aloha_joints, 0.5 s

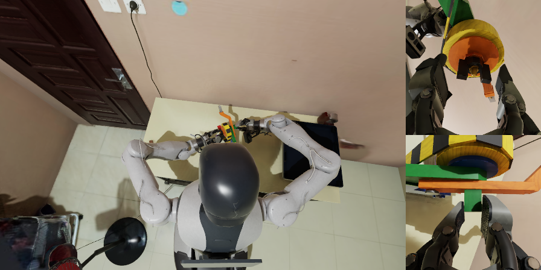R joints 20 -35 -38 -86 -80 -16 -43, 471 -149 157, 16 87 -47, 62 29 73, 20. L joints 1 -59 42 -95 174 15 -48, 425 -37 144, 41 -91 4, 82 35 -46, 58. Camera 26 56 1227, 34 1 -94, -1 -100 -1
[0.014, -1.028, 0.727, -1.652, 3.030, 0.253, -0.835, 0.48, 0.352, -0.613, -0.669, -1.495, -1.392, -0.282, -0.759, 0.17]

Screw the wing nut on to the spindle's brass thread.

[0.012, -1.012, 0.701, -1.657, 2.774, 0.482, -0.703, 0.48, 0.352, -0.613, -0.669, -1.494, -1.392, -0.282, -0.759, 0.00]
